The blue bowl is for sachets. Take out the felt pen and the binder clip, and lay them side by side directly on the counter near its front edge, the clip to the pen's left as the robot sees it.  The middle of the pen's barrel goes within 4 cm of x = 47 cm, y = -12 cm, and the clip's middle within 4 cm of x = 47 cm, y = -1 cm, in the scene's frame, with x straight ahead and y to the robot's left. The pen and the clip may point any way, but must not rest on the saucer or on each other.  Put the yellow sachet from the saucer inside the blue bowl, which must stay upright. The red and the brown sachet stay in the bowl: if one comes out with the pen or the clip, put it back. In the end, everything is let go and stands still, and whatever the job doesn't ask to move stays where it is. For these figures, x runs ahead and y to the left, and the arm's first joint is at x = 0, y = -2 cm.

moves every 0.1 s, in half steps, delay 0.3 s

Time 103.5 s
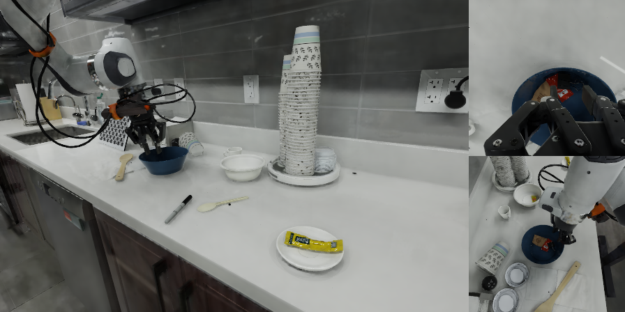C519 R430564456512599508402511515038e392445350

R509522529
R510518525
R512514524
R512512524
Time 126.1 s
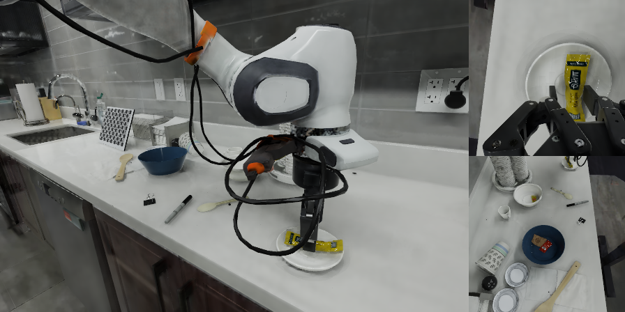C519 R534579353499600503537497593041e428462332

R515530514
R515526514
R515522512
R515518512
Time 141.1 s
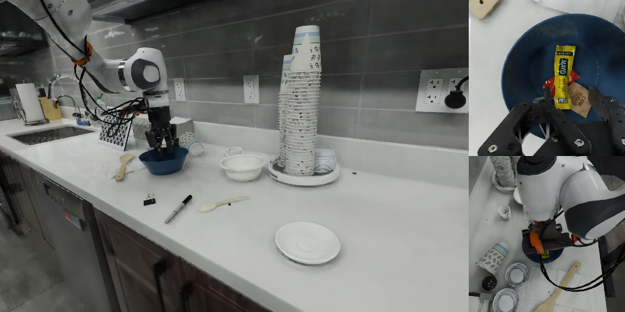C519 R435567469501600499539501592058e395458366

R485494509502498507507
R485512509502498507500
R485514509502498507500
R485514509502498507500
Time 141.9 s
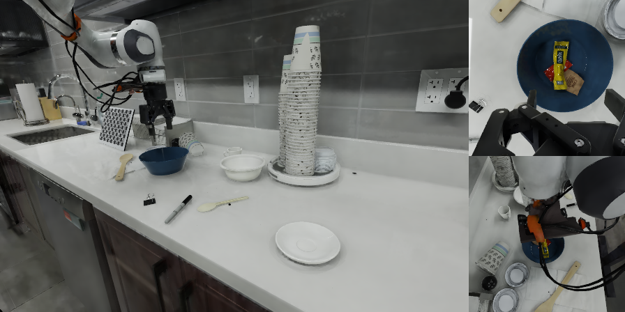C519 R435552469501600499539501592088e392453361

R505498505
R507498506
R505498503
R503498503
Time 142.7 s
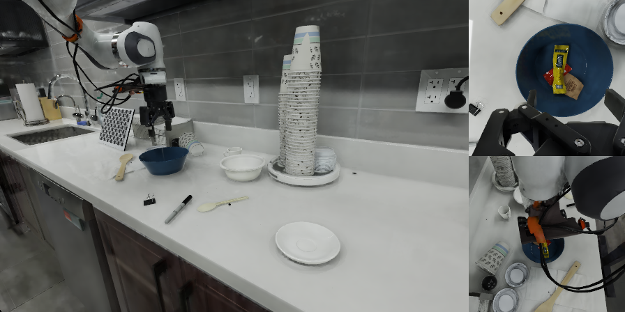C519 R434553469499600500538501593088e393453362

hold
hold
hold
hold
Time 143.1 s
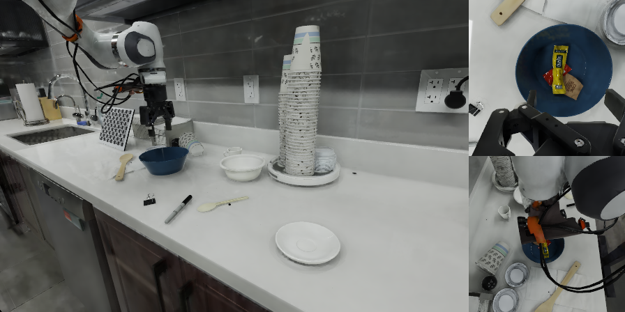C519 R434553469499600500538500593088e393453362

hold
hold
hold
hold
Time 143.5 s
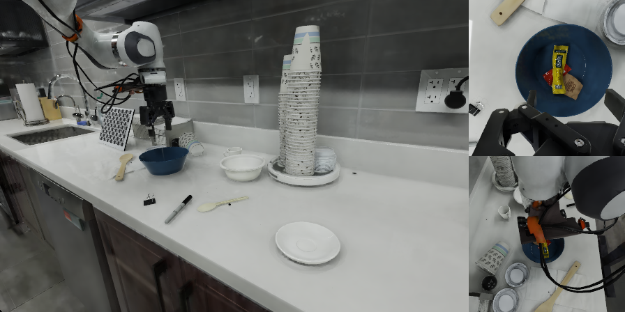C519 R434553469499600500538500593088e393453362

hold
hold
hold
hold
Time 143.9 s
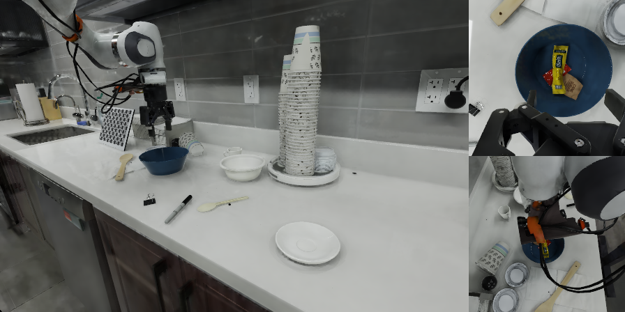C519 R434553470499600500538500593088e393453362

done
